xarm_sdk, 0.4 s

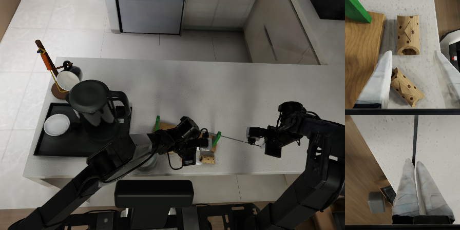R 288 -428 110, 13 -3 -99, 96 -26 14, 3. L 264 -187 58, -5 -69 -72, -100 8 0, 47. Camera -5 -3 871, 48 -9 -87, -2 -100 9
right.set_servo_cartesian([287.9, -428.2, 110.4, 172.2, -0.3, 74.8])
right.set_gripper_position(25)
left.set_servo_cartesian([263.9, -186.7, 58.1, -179.9, -43.7, -94.8])
left.set_gripper_position(416)

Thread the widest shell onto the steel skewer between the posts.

right.set_servo_cartesian([288.0, -428.3, 110.4, 172.1, -0.3, 74.8])
right.set_gripper_position(0)
left.set_servo_cartesian([264.3, -210.3, 34.8, -179.8, -43.7, -95.1])
left.set_gripper_position(423)
